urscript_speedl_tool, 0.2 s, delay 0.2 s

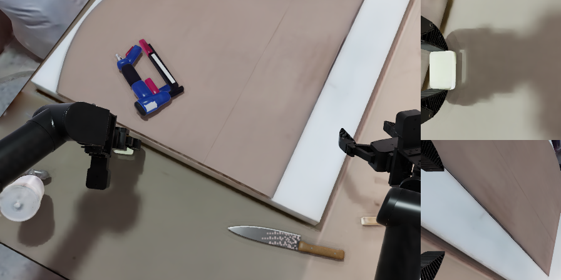R 377 888 393, -15 61 78, 98 2 18, 105. L -244 1020 396, 3 97 25, -99 0 12, 53. Camera 1042, 0 93 37, 100 0 0

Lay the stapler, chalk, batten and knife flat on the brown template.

speedl(in_tool([0.000, 0.000, 0.000, 0.00, 0.00, 0.00]), a=5) # right
rq_move(0) # right
speedl(in_tool([-0.008, -0.003, -0.011, 0.00, 0.00, 0.00]), a=5) # left
rq_move(158) # left
